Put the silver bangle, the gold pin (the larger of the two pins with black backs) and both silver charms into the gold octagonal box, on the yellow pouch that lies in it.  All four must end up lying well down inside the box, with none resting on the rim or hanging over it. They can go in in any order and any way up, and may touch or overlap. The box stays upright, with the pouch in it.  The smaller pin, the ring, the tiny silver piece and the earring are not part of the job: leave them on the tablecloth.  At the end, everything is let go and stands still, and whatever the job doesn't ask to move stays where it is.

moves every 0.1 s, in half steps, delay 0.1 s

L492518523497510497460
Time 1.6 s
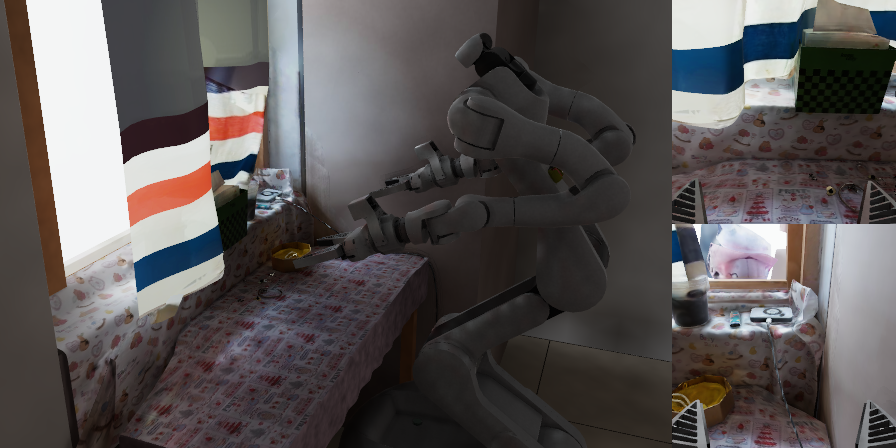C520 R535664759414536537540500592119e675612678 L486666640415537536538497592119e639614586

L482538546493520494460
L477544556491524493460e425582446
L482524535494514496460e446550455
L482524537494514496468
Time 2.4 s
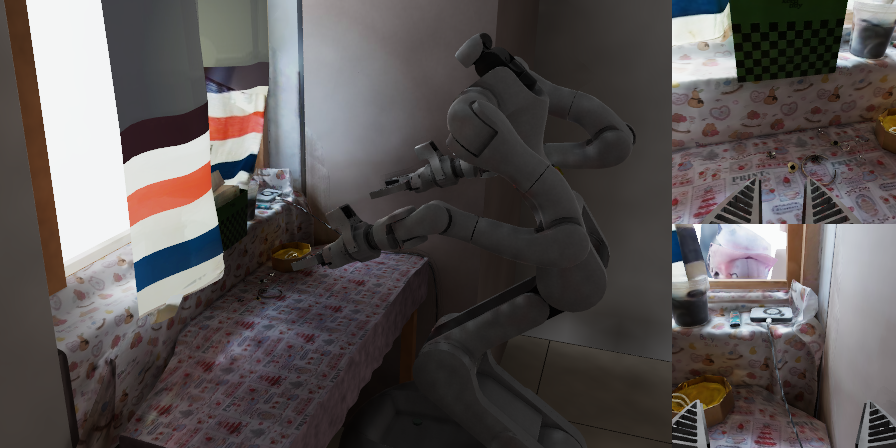C520 R535664759414536537540500592119e675612678 L481680656429548552559500581032e616635575

L479540545491520495500
L474544553489524494500
L480522532494514496500
L480524532494514496500
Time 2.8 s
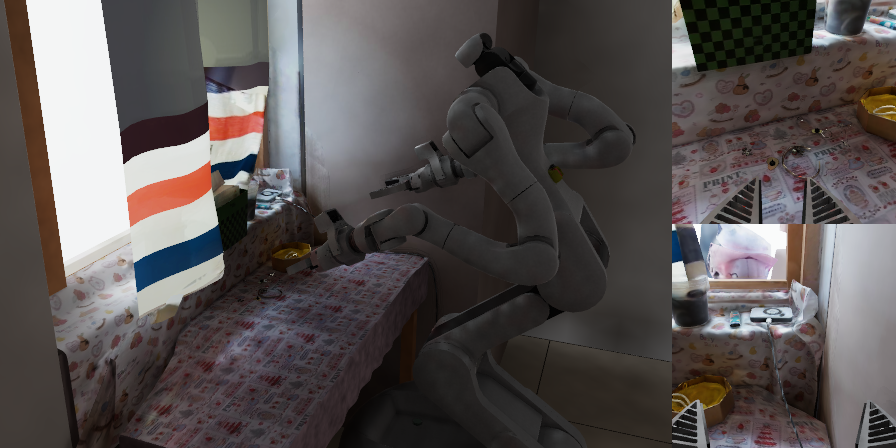C520 R535664759414536537540500592119e675612678 L477687664438553558569502573032e600643573

L482538546491520495500
L474542553491524493500
L479524528494514496500
L478524530494514496500
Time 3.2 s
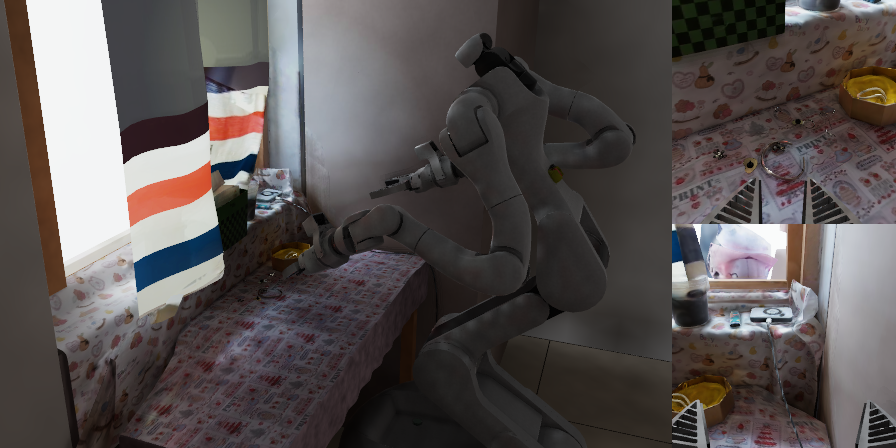C520 R535664759414536537540500592119e675612678 L474694673448559562577502563032e583648572

L482538548493520492500
L475538546491522495500
L479522530495514498500
L482516526495510498500
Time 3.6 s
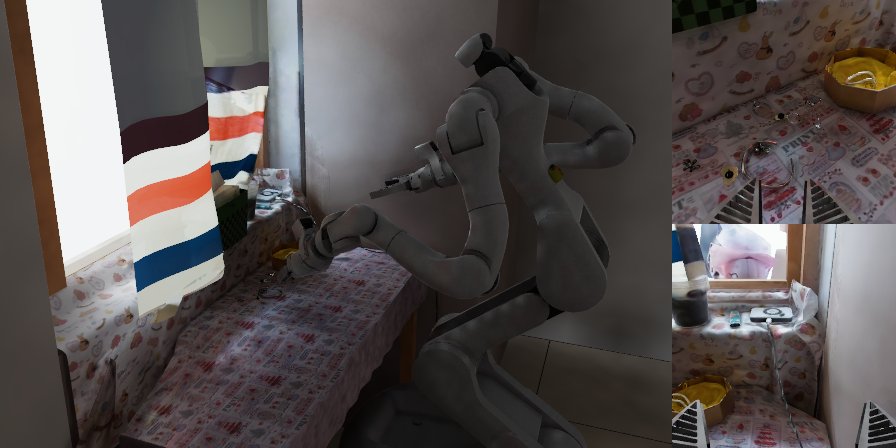C520 R535664759414536537540500592119e675612678 L471701680458564565585501553032e568650572

L488518530497512497500
L485518523497512497500
L487512520497510497500
L488508518497508499500
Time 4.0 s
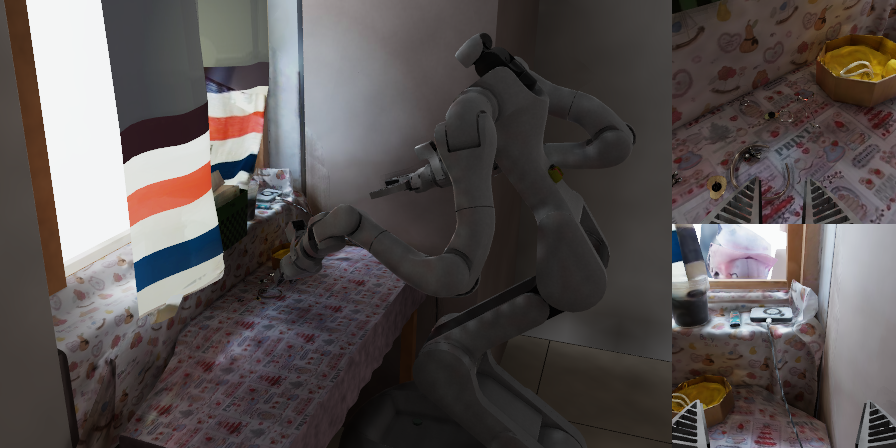C520 R535664759414536537540500592119e675612678 L469706685465567566589501546032e558650574

L493508514
L496506512499504498500
L496504512499504498500
L496504510499504498500
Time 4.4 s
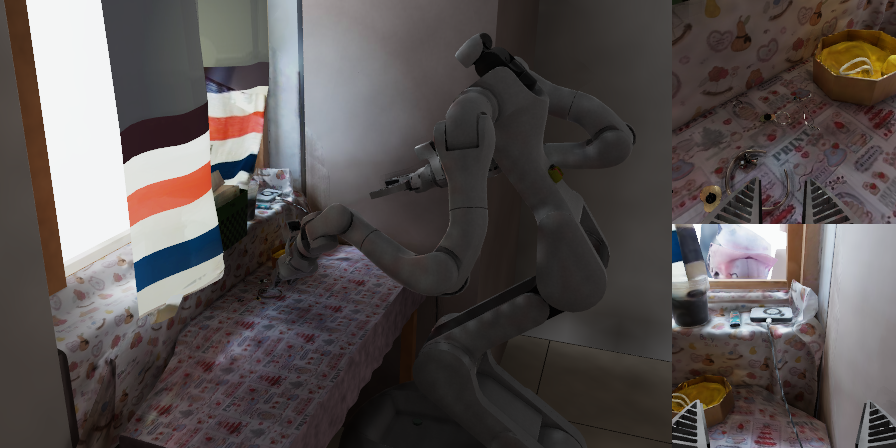C520 R535664759414536537540500592119e675612678 L467708688468568566590500543032e553649575

L497504510499504498500
L497504510499504498500
L499504509
L500502504
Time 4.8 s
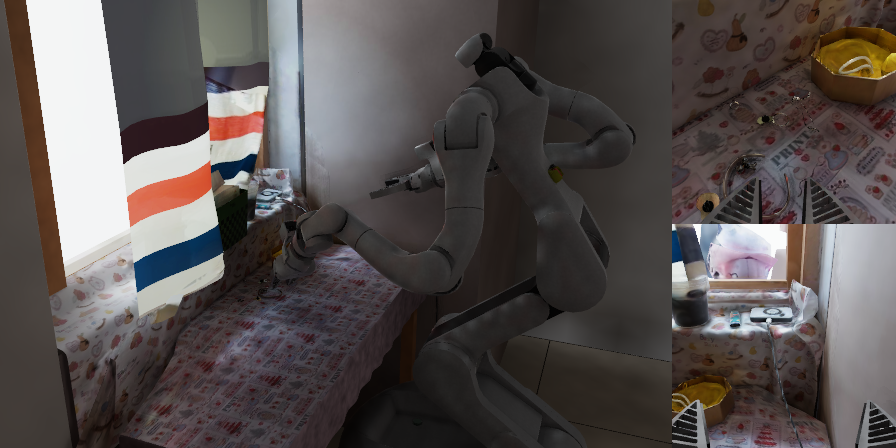C520 R535664759414536537540500592119e675612678 L467709689470569566591500542032e550649576

hold
L501498504
L501498504
L501498504
L501498504
hold
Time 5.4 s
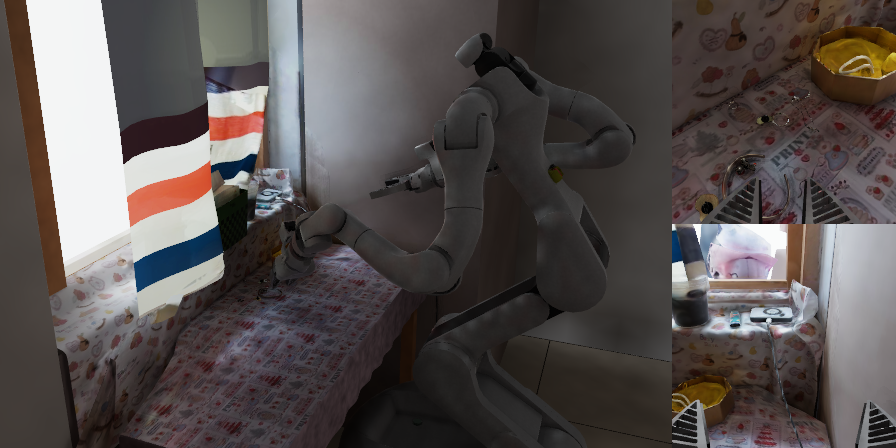C520 R535664759414536537540500592119e675612678 L467709689470569566591500541032e549649576

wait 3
L501502504
L500504506498502501500
L497504508
L494502502
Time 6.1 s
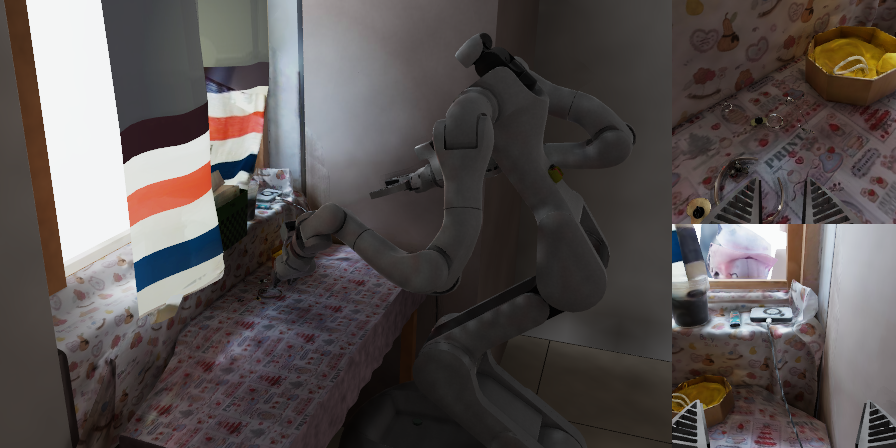C520 R535664759414536537540500592119e675612678 L467709691471569566592499540032e549649577

L494504502
L493506505
L491506506498498501500
L492502501
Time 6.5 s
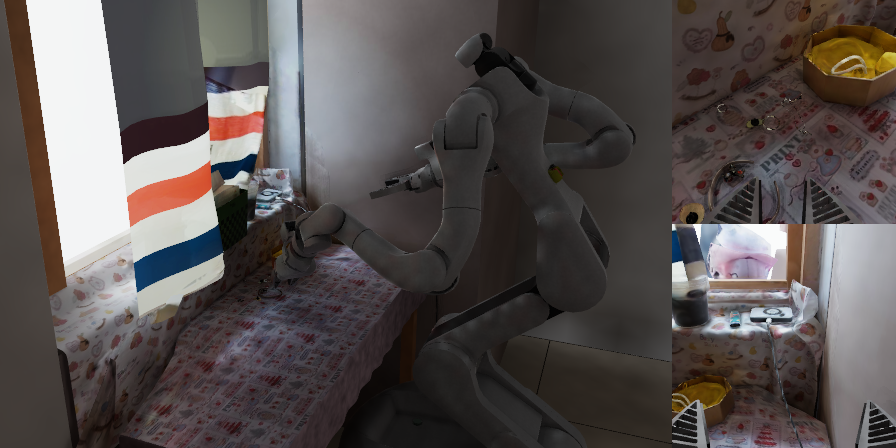C520 R535664759414536537540500592119e675612678 L468710693472569566592499540032e548649578

L493504498
L493510498
L494512500496498500500
L492510501
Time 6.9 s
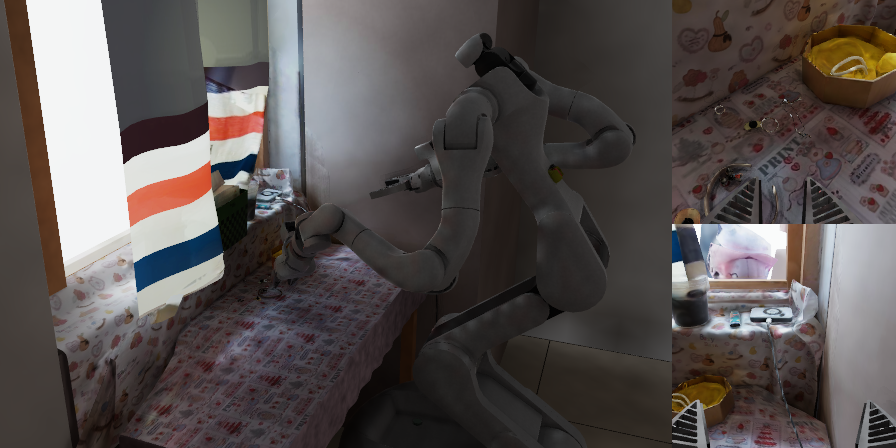C520 R535664759414536537540500592119e675612678 L468711694472570566592499539032e547649579

L490510497
L492510497
L494510496
L492508497
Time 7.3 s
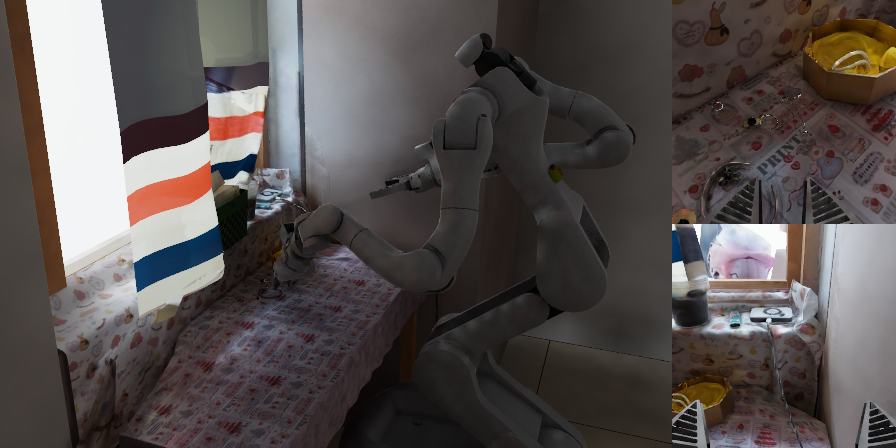C520 R535664759414536537540500592119e675612678 L467713694472570565592499540032e546650580

L494508496
L496506495
L496506495
L496506495
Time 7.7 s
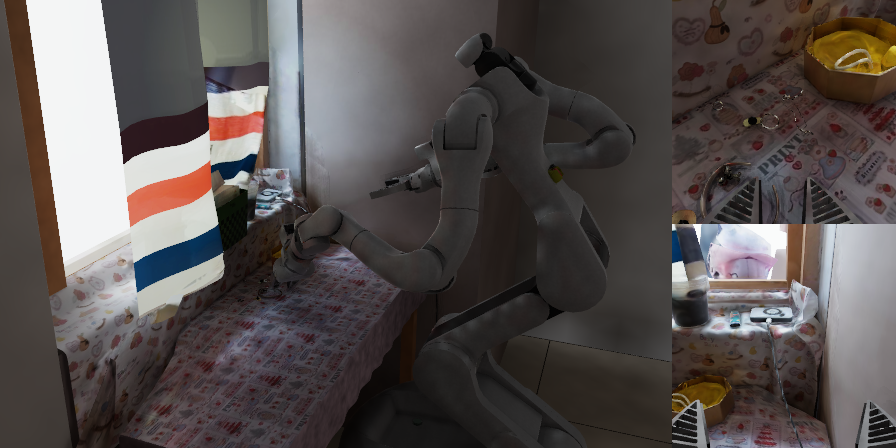C520 R535664759414536537540500592119e675612678 L467713695472570565592499540032e546650580

L496508495
L497508497
L497508497
L496506495
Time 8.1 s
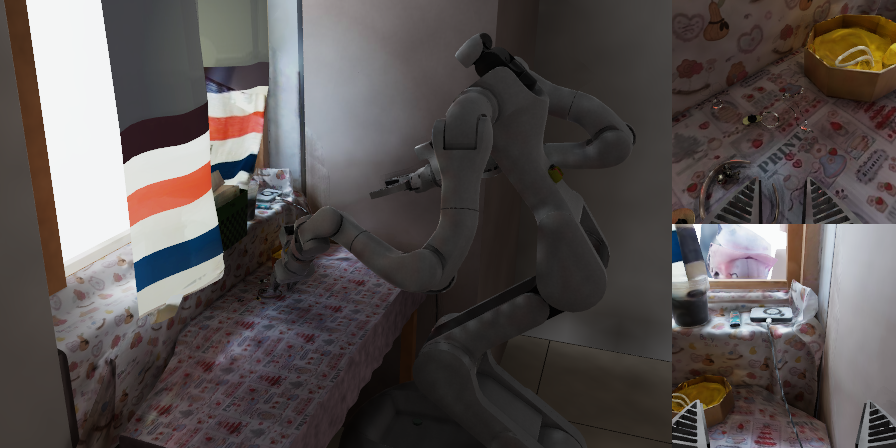C520 R535664759414536537540500592119e675612678 L467714695472570565592499540032e546650580

L496506495
L496506495
L496508495
L496508495
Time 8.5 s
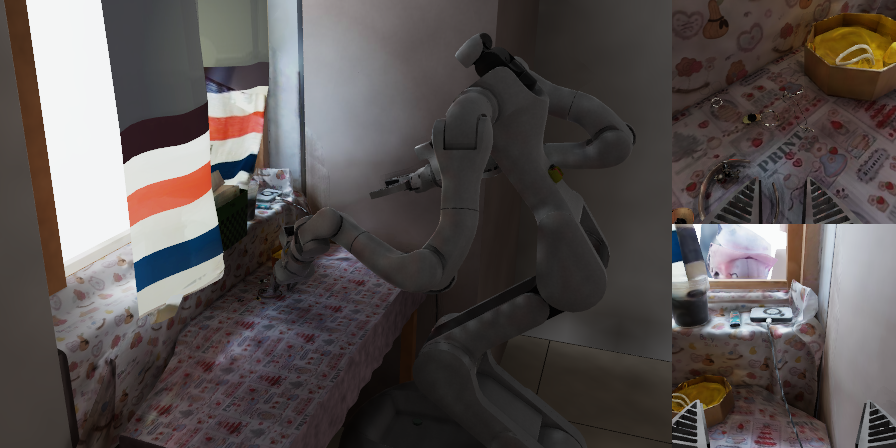C520 R535664759414536537540500592119e675612678 L467715695472570565592499540032e546650580

L498508494
L500500500500500500500
L500500500
hold
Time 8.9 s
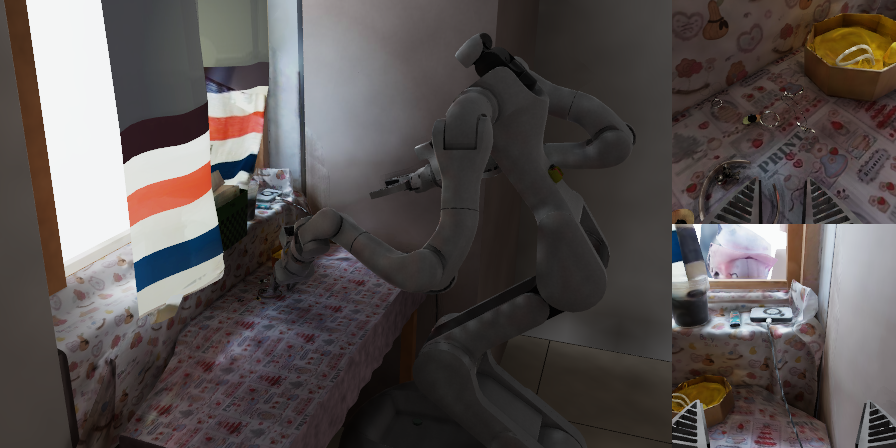C520 R535664759414536537540500592119e675612678 L467715695472570566592500539032e547650580

hold
L499502498500500500489
L499504498500500500489
L499502498500498500473
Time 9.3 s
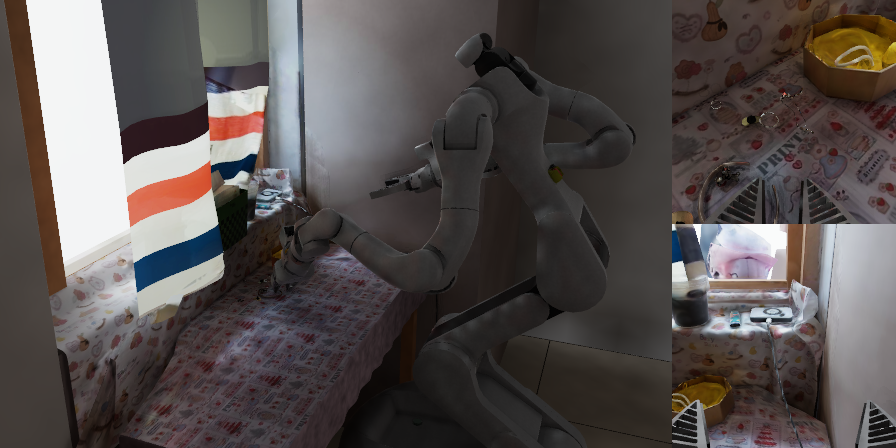C520 R535664759414536537540500592119e675612678 L467715695472570566592500539024e547650580

L499502498500498500479
hold
hold
hold
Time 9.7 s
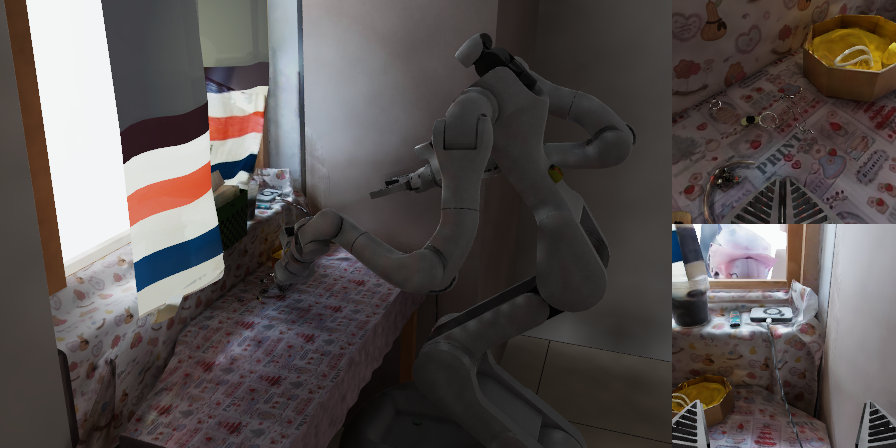C520 R535664759414536537540500592119e675612678 L467715695472570566592500540002e547650580

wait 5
L501482497497500499498
L499464498
L499436513503498503498
L498418522506496504498
L501422545509494505498
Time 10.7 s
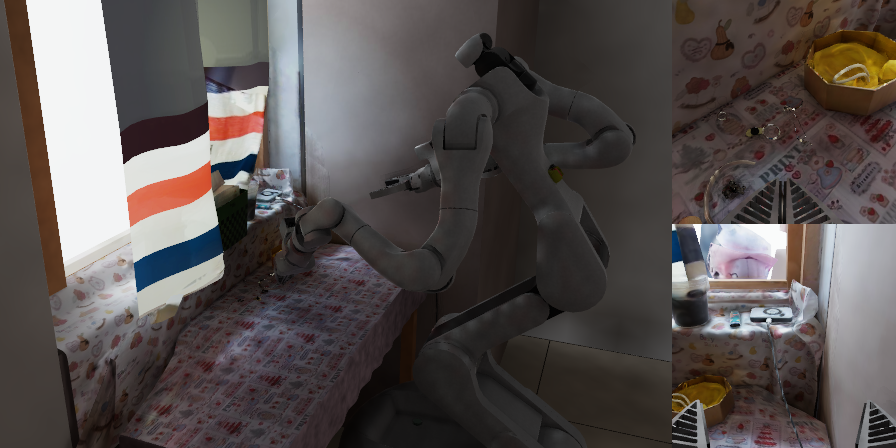C520 R535664759414536537540500592119e675612678 L467707695471570565591500541002e546650581

L499432563511494506498
L504460548508498503498
L499482520
L498494505
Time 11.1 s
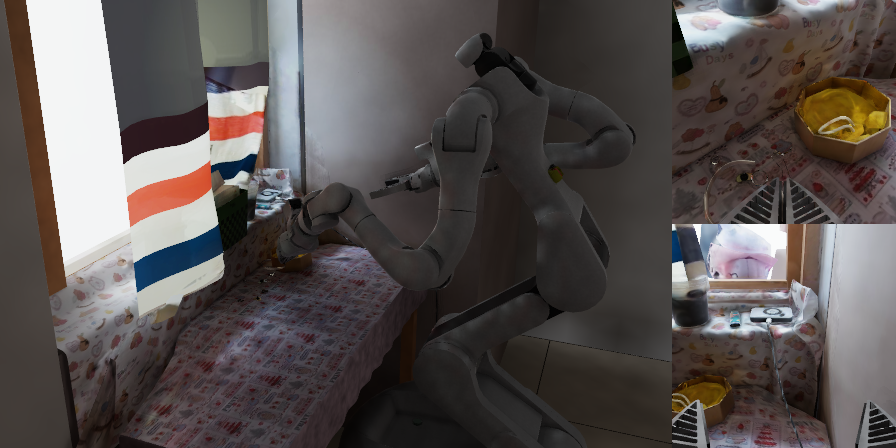C520 R535664759414536537540500592119e675612678 L467697703467566567590500544002e546652586

L500494504
L500494504
L500496504
hold
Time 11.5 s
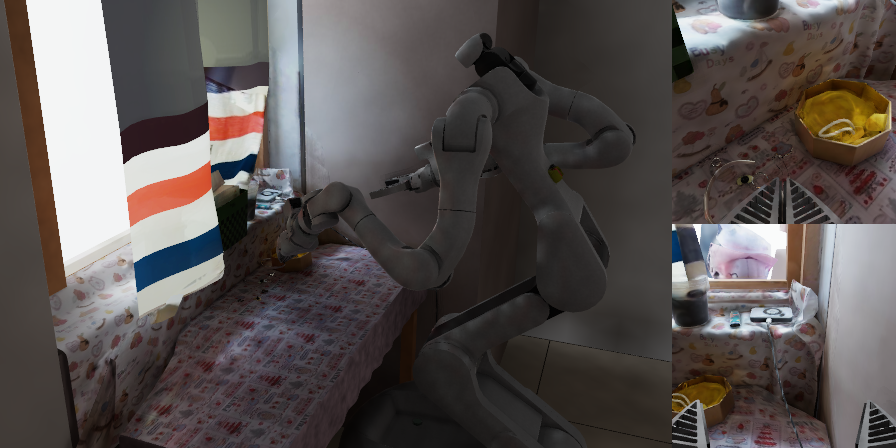C520 R535664759414536537540500592119e675612678 L467697704467566568590500544002e545653587

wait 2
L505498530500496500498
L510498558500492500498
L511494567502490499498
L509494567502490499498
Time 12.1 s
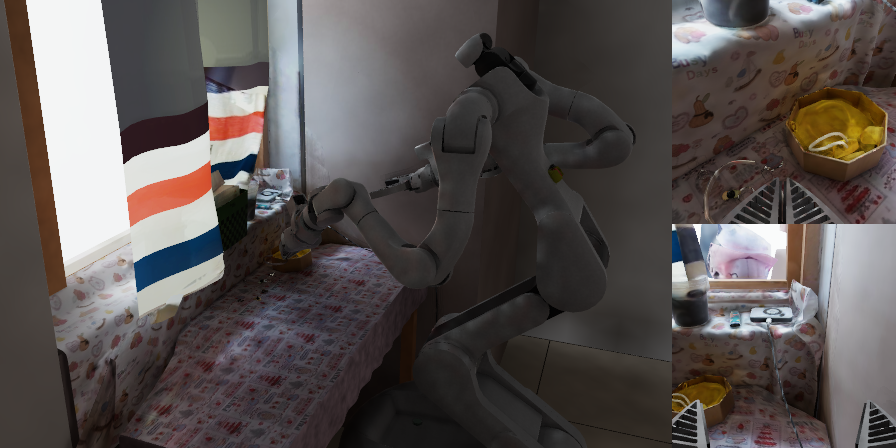C520 R535664759414536537540500592119e675612678 L469697711464566566588501547002e545655593

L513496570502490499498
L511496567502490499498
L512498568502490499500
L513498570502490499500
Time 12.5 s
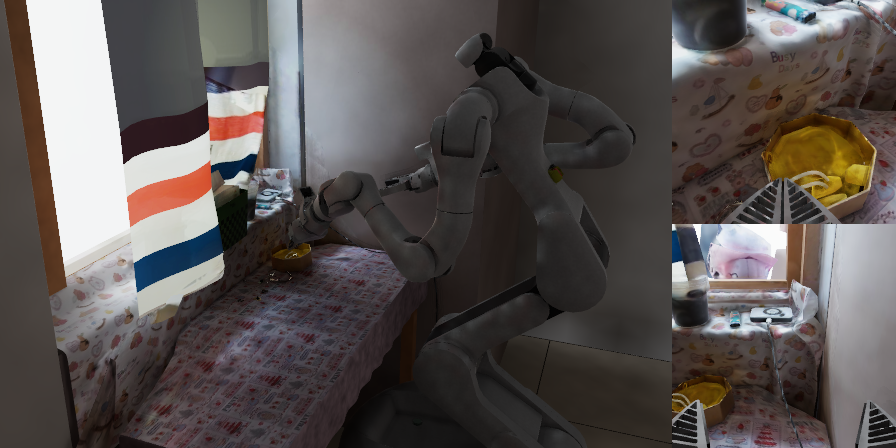C520 R535664759414536537540500592119e675612678 L470696725459565564585501553000e547658608

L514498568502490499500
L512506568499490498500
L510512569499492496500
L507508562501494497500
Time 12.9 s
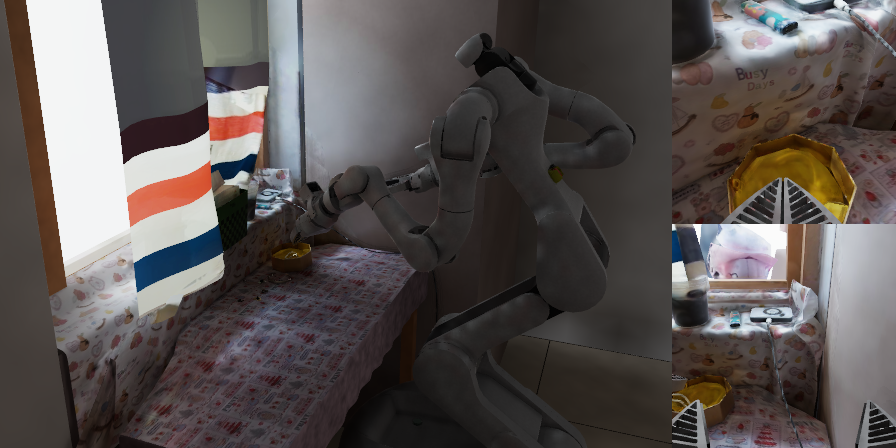C520 R535664759414536537540500592119e675612678 L473697736455565561581501559000e551658620

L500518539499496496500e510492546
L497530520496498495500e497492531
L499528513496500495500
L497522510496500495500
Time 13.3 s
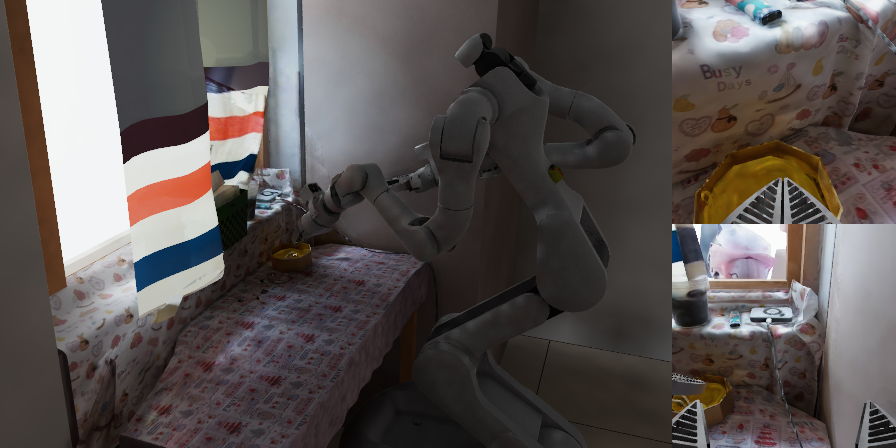C520 R535664759414536537540500592119e675612678 L473702745455568557579501561000e552656630

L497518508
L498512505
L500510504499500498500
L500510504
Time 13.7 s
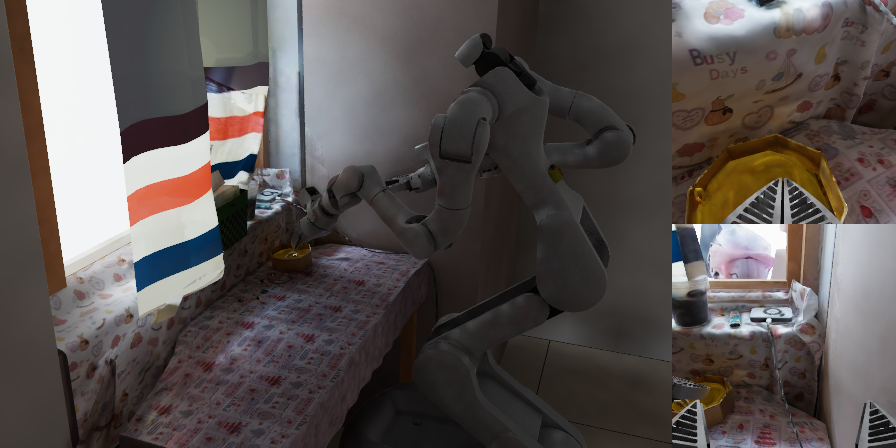C520 R535664759414536537540500592119e675612678 L472705746456570556579500561000e551656632

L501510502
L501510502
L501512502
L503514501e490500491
